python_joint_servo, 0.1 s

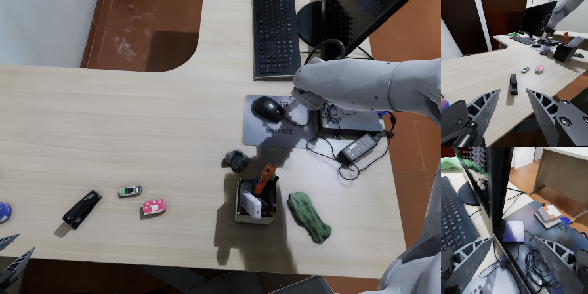R joints -1 -43 -45 -77 158 -25 -51, 497 -462 84, 33 -59 -74, -87 -49 0, 73. L joints 125 -33 -112 -77 -38 -13 -68, 312 398 126, 54 -69 -48, -79 -61 0, 49. Camera 104 10 836, 38 -13 -92, -32 -95 0
right.servo_j([-0.017, -0.744, -0.792, -1.343, 2.751, -0.442, -0.895])
right.gripper.move(0.073)
left.servo_j([2.184, -0.571, -1.954, -1.348, -0.665, -0.226, -1.190])
left.gripper.move(0.049)

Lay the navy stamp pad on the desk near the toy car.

right.servo_j([-0.059, -0.765, -0.783, -1.292, 2.765, -0.431, -0.863])
right.gripper.move(0.072)
left.gripper.move(0.050)
